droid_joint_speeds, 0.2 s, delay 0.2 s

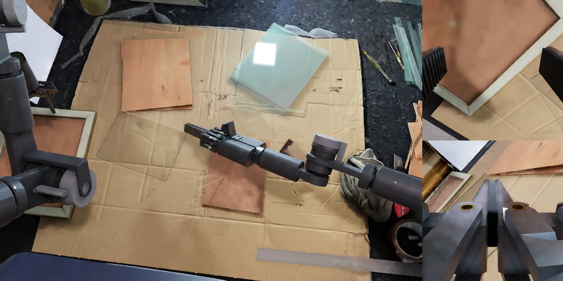R joints -34 70 -1 -82 22 1 75, 503 69 86, 38 88 -29, 65 -48 -59, 0. L joints -128 -105 88 -104 23 144 -32, 445 428 150, -7 2 -100, 69 -72 -6, 74. Camera 49 -49 975, 43 6 -90, 14 -99 0

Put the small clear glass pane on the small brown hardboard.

[-0.31, 0.17, 0.53, -0.10, 0.11, 0.72, -1.03, 1.00, 0.00, 0.00, 0.00, 0.00, 0.00, 0.00, 0.00, 0.01]
